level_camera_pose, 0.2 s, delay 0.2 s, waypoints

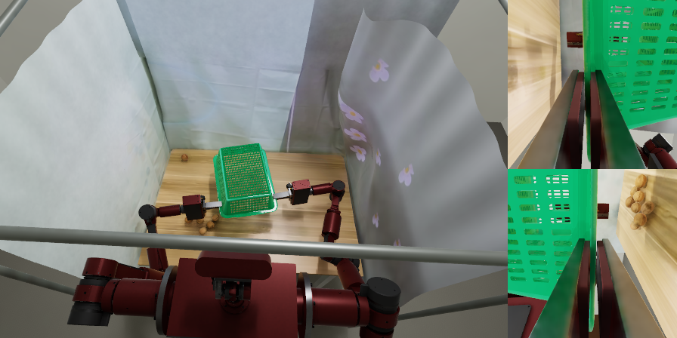R 119 1214 570, -99 7 -15, 7 100 0, 4. L -134 1209 527, 98 5 17, 4 -100 3, 3. Camera 1393, 1 86 51, 100 -2 0
R530804393401507485507600500004 L466802382598505517504400503003

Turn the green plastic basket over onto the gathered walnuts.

R527806392402510480509600502000 L463805379597510521509400502000
